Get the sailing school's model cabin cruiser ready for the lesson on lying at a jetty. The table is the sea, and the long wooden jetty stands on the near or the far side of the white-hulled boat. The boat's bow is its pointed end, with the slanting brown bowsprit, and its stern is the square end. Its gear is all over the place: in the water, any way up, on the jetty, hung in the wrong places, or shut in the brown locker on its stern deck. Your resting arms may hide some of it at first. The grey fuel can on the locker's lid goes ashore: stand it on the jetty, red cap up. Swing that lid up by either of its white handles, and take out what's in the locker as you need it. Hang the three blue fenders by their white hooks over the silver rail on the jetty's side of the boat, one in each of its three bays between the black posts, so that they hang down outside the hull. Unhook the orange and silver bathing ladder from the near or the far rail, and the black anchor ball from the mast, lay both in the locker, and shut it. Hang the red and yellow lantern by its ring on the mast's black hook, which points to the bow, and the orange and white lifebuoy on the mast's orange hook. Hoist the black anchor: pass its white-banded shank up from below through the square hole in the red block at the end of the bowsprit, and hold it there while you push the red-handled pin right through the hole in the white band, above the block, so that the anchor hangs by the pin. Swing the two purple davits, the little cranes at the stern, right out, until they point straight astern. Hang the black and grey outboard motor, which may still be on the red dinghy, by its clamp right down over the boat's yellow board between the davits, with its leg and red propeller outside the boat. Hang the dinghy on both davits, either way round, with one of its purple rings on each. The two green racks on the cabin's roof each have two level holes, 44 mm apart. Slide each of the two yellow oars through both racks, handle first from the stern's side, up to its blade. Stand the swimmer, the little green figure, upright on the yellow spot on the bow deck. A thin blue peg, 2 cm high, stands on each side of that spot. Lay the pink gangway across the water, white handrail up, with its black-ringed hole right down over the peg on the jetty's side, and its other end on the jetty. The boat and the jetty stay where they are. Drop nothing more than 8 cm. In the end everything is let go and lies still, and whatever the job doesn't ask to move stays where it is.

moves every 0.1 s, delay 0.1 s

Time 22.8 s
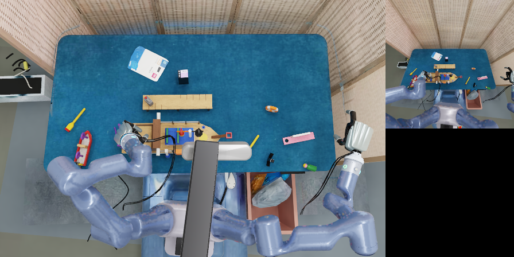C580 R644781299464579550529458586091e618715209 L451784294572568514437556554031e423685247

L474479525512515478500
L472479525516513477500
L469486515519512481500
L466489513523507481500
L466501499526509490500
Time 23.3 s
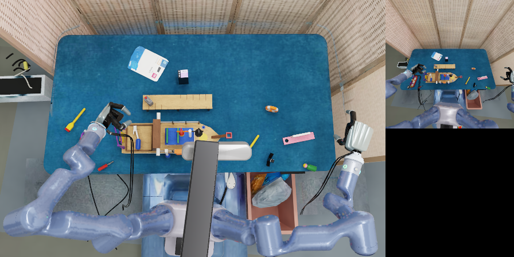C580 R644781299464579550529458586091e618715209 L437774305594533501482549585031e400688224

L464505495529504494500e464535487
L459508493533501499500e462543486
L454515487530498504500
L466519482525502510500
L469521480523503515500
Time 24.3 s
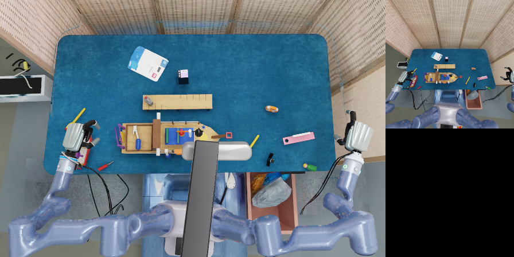C580 R644781299464579550529458586091e618715209 L405791291572568517504471596031e380721210

L488514489505503513500
L494507494502502506500
L499503497
Le500502494
Le500502494
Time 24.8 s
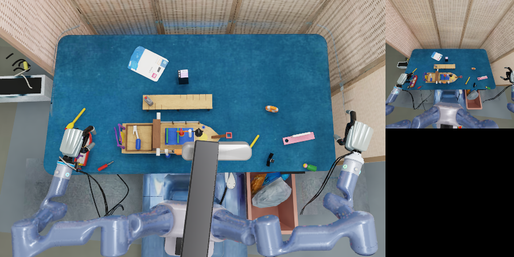C580 R644781299464579550529458586091e618715209 L401796288561577519513466593031e379726207

hold
hold
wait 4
L498502487504499503509
L496503474507499506509
L495505458510500510506
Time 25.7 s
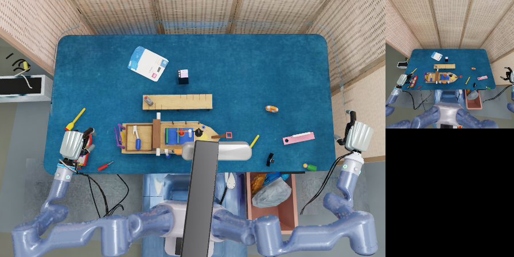C580 R644781299464579550529458586091e618715209 L400797282557579523514462592037e379728202

L495505450514501515500
L500503454512504520500
L504499463509507524500e507500474
L509494480504511525500e504483487
L511493493500513526500
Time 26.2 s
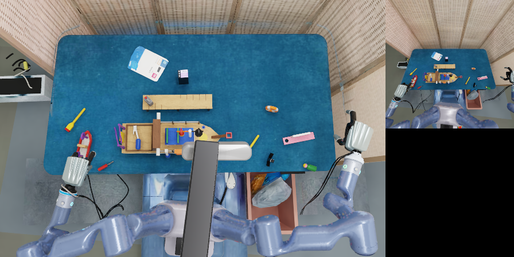C580 R644781299464579550529458586091e618715209 L400798263526590534540458581037e382729192

L515490508497515525500
L517491517494516524500
L519490526492518524500
L520491531490518523500
L522492537489518522500
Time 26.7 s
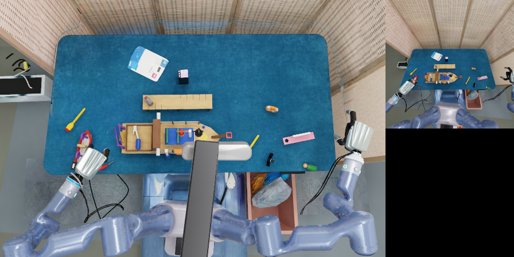C580 R644781299464579550529458586091e618715209 L408794271497598522571487569037e384711200

L523494540488519522500
L525496544488520521500
L526498547487521520500e514488547
L527504549488523517500
L528510550489524514500
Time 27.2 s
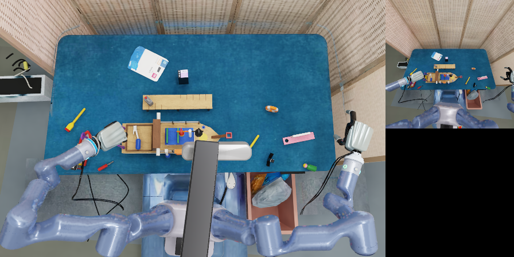C580 R644781299464579550529458586091e618715209 L421793291470595501588527540037e391698223

L530524539489523507500
L532533531490522502500
L526543513491515495500
L522545501495511490500
L513539492496505491500
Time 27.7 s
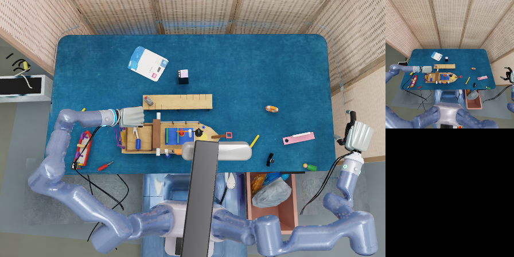C580 R644781299464579550529458586091e618715209 L435810308467594497594533503037e398716253

L509529491498502492500
L505513496500501495500
L501504498
hold
hold
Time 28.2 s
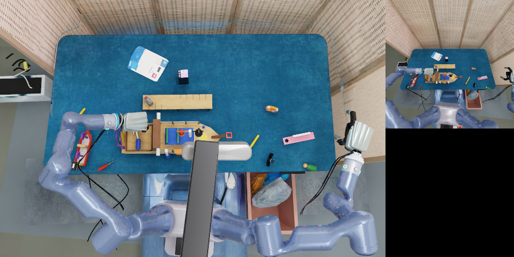C580 R644781299464579550529458586091e618715209 L437817305473596496596527500037e397729255

hold
L503511495500500499500
L506522490501500498500
L505528483501499497500
L503527483501498497500
L501517489501498498500
L501512490
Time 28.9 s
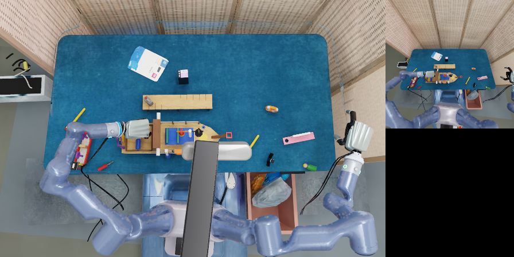C580 R644781299464579550529458586091e618715209 L439828299477597499597523502037e394734252

L500513490
L499510491
L499508492
L498508491
L498509491
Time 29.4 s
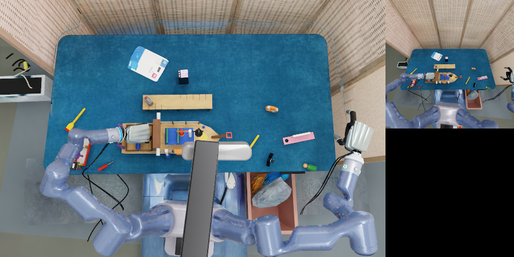C580 R644781299464579550529458586091e618715209 L438833295478598499597522503037e392737249

L499506494500499499500
L499505495e496506494
L499505495
L499505494
L500504495
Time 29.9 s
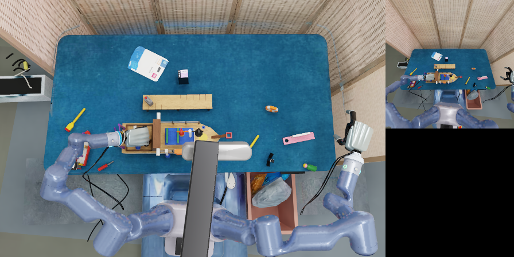C580 R644781299464579550529458586091e618715209 L438836292479598499598521504037e391740247

L500504496
L500504496
L500503497
hold
hold
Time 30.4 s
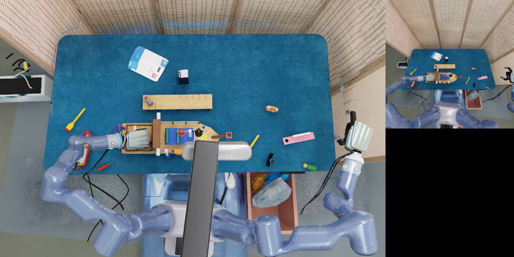C580 R644781299464579550529458586091e618715209 L438837291479598499598521504037e391741246

hold
hold
L499502500500500501491
L499503500500500501491
L500504500500501500481
L499503500500501500481
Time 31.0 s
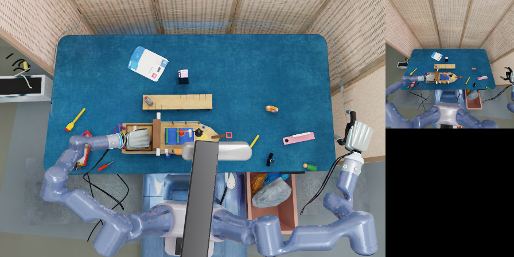C580 R644781299464579550529458586091e618715209 L437838291478598499598522503023e391741246

L500501499500500500486
L501500499500500500487
L501500500499500500492
L500500500499500500492
L500500500500500500492
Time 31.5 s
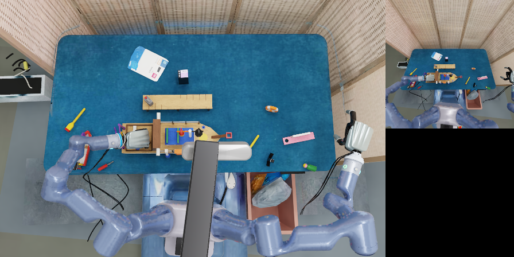C580 R644781299464579550529458586091e618715209 L437838291479598499598522503021e391741247

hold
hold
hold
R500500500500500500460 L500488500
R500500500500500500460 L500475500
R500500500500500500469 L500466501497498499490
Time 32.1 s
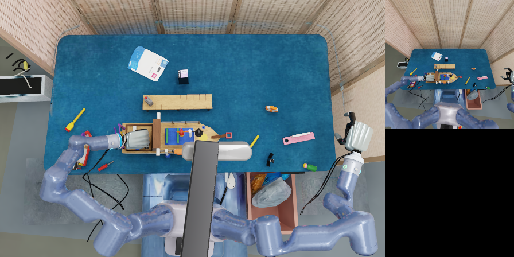C580 R644781299464579550529458586051e618715209 L437834290479598498598521503021e390738246

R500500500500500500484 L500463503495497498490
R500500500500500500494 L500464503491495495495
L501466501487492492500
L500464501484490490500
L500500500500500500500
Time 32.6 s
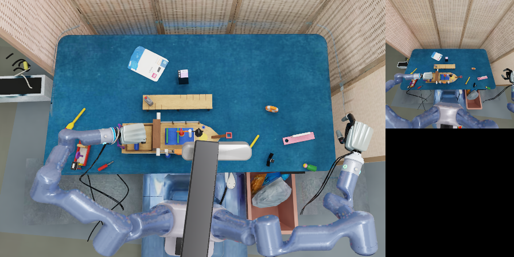C580 R644781299464579550529458586034e618715209 L438818290489597478598513512000e390728246

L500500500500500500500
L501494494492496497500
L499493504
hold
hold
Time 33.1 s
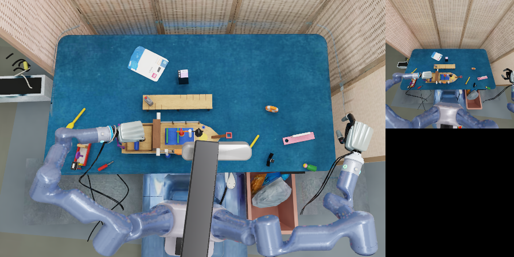C580 R644781299464579550529458586034e618715209 L437816290492596474598512514000e390728246

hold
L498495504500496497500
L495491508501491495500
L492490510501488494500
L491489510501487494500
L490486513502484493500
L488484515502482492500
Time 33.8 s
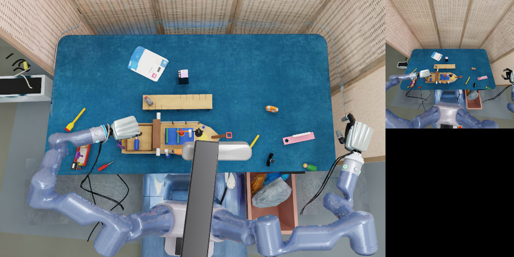C580 R644781299464579550529458586034e618715209 L434811295508597476594501534000e387728240

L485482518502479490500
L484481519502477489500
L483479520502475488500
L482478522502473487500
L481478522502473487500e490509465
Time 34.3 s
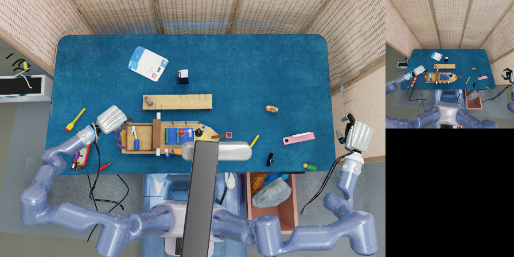C580 R644781299464579550529458586034e618715209 L427800305535593489570481569000e381729227

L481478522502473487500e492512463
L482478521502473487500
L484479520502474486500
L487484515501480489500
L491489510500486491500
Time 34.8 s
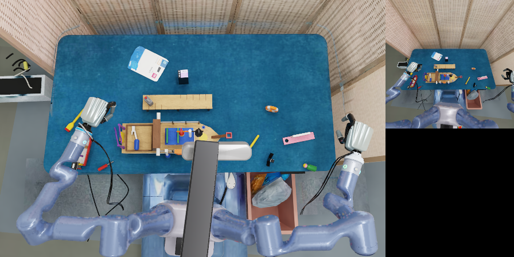C580 R644781299464579550529458586034e618715209 L419790315553584514529467590000e379735212

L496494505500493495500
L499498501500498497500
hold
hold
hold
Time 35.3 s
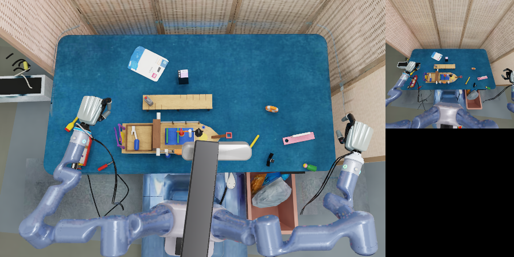C580 R644781299464579550529458586034e618715209 L418788317556581517522465591000e379738210

hold
L502504495499505505540
L505507491498511509540
L510510487499519514526
L513513484499523517509
L517516481498525519505
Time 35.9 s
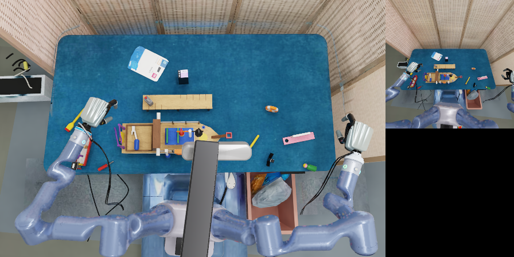C580 R644781299464579550529458586034e618715209 L421793311545589503548474584036e379730217

L519516481498525519500
L520519482498525518500
L520522483497525517500
L519525484497525516500
L517526486497525515500
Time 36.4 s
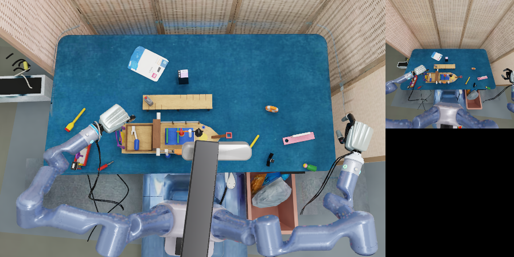C580 R644781299464579550529458586034e618715209 L431804302512598484584499555037e383723230

L513522489498520511500e509506523
L510516492499515507500e506508516
L505509497500508504500
L503502500
hold
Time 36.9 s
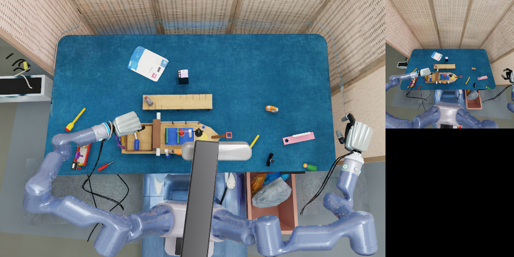C580 R644781299464579550529458586034e618715209 L435811298496598481593510535037e387725240

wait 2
L502508498499505502500
L504517495498511505500
L508524492498517507500
L509528491498520507500
L507528491498518506500
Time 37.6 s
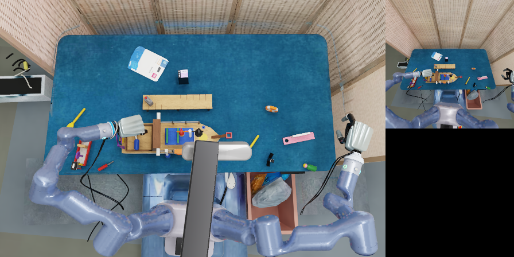C580 R644781299464579550529458586034e618715209 L436818297485597480597519518037e390728246

L505526492498515504500
L502522494499509502500
L501519494500505501500
L498518495
L496519496
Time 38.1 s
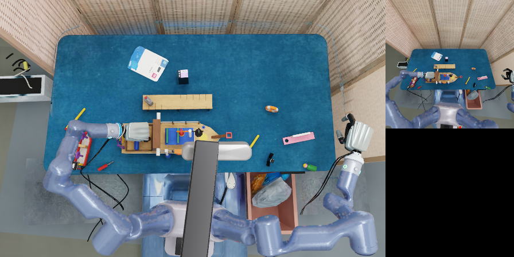C580 R644781299464579550529458586034e618715209 L437831294476596483597524499037e396737253

L496516496
L498512496
L498508497
L498507497
L499504498
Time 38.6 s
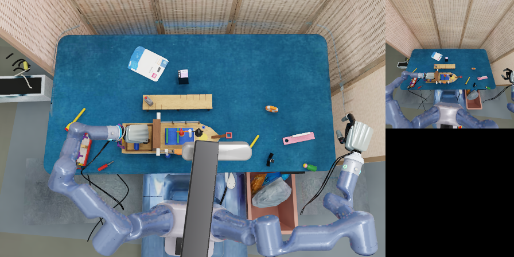C580 R644781299464579550529458586034e618715209 L436836293476595483597524499037e396742253

L500502499
hold
hold
hold
L500502499500500500491
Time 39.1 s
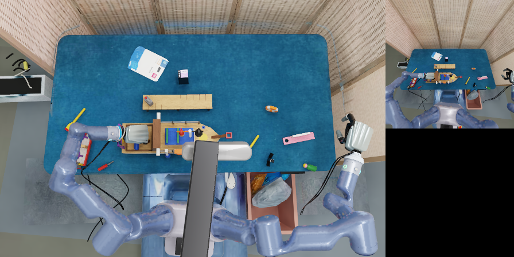C580 R644781299464579550529458586034e618715209 L436837292476595482597524499037e397743253

L500504499500500500491
L500504499499500500481
L499504499499500501481
L500502499500500500486
L500501500500500500488
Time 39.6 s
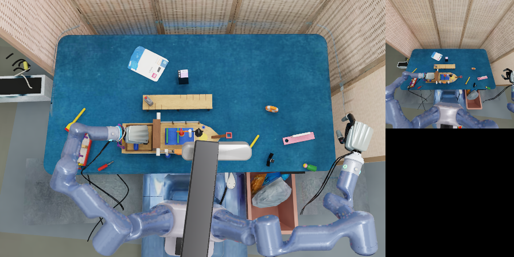C580 R644781299464579550529458586034e618715209 L436838292476595482597525499020e397744253

L500501500500500500492
L501501500500500500492
L501501500500500500492
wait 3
R489499506497497502500 L501489500
R477498512494494504500 L501477500
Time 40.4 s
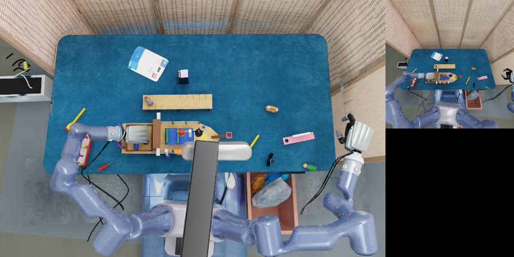C580 R643781299464579549528459587034e618714210 L436838292476595482597525499020e397743253

R463497519491490505500 L500468502
R455498523489488506500 L499467506502500500490
R450498524489488506500 L500469510504500499490
R450499523490488506500 L500471513505500499490
R450500522491489506500 L501467518507501499490
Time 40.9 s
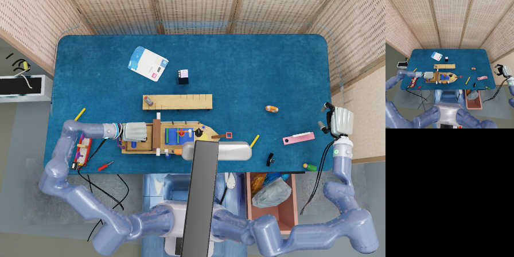C580 R620780310446580525514479597034e612705214 L435822295476596485597524500020e394731251

R451501521492490505500 L501461522508501498490
R449501521493490505500 L502457527511502498490
R449502521494491505500 L503455531512502499490
R448502520494492506500 L506456535514502499490
R448502519495492506500 L508458538515503500490e502490500
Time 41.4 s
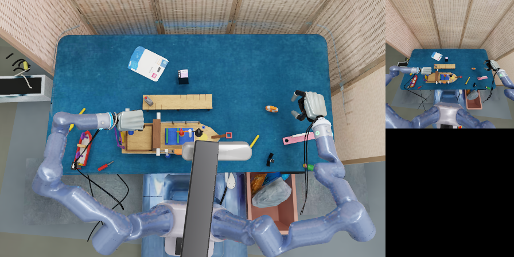C580 R594781321436577506499492600034e609704222 L437801309478597505598522501020e395722251

R448503519496493505500 L511463540516503502490
R447503518496493505500 L514466543518504503490
R447503518495494506500 L520474544520505505490
R448503518495495506500 L525480545522505507490
R447503517495495506500 L534490541522506510490
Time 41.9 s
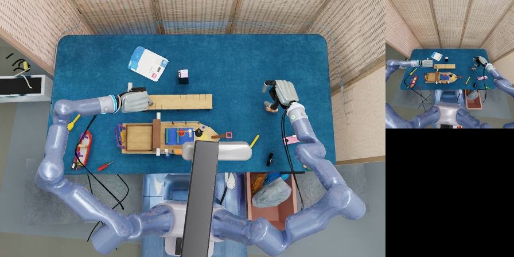C580 R570782329430571493488498599034e604705233 L443787329473590535596528502020e398718253

R448502517496495506500 L540497538522507512490
R448501517495495506500 L547505529521507514490
R448501517494495506500 L550510522520506515490
R447500517493496507500 L552514512519507516490
R447500517493496507500 L552515506518506517490e532499520
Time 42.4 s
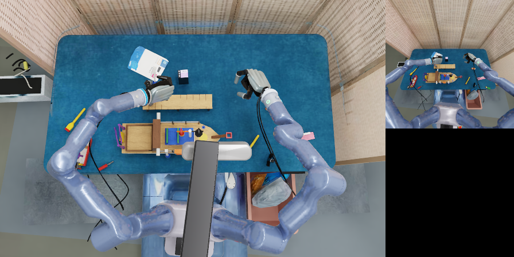C580 R540782340423560480480506598034e592709249 L467789345460557571585552506020e411717262

R449499517492496507500 L554516498516506517490
R450498516491496508500 L555514494516507518490
R461498512493497506500 L552513489513506518490
R471499507494498504500 L550511486512506517490
R486500504497499502500 L538507487509505513490
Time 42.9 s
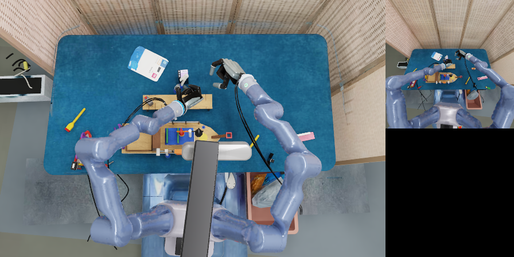C580 R521782347418550470474515595034e582716258 L491797342454528585568572513020e435711269

R494500500 L528506489505503509490
L513503495503501504490
L505500498
hold
hold
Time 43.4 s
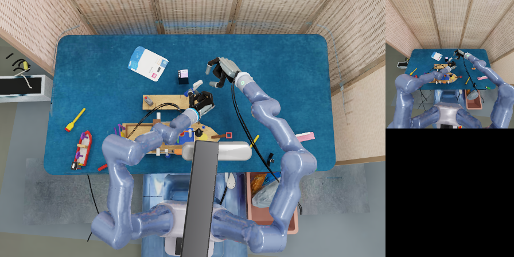C580 R518781348418548469473516595034e579717260 L501799339456517588561578516020e454708268

hold
R494503499498501499500
R488506498496502497500
R484507497496501496500
R487507497497500497500
R490506497
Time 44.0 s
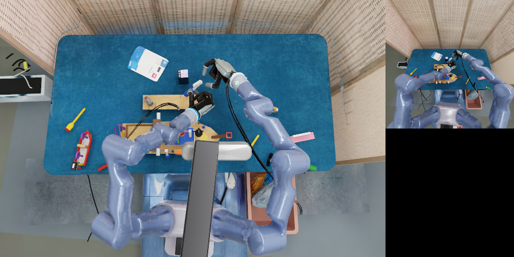C580 R513784347419549468476522595034e573715261 L500799339455517588561578516020e454708268

R494504498499500499500
R495503498
R494503498
R493503498
R493503498
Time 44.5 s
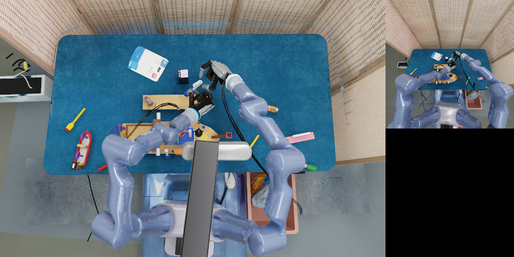C580 R510786345419549468476523594034e569714261 L500799339455517588561578516020e454708268

R493503498
R495502499
R498501500
hold
hold
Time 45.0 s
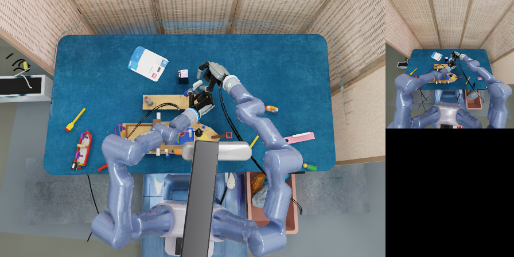C580 R509787345419549468476523594034e568714261 L500799339455517588561578516020e454708268

R499500500500500500468
R499500500500501499468
R500499500500500499492
R500499500500500500492
R500499500500500500492
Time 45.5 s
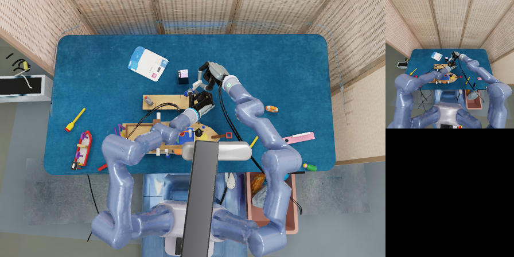C580 R508787345419550468477523594011e567713261 L500799339456517588561578516020e454708268

hold
hold
hold
L500500500500500500527
L500500500500500500527
L500500500500500500516
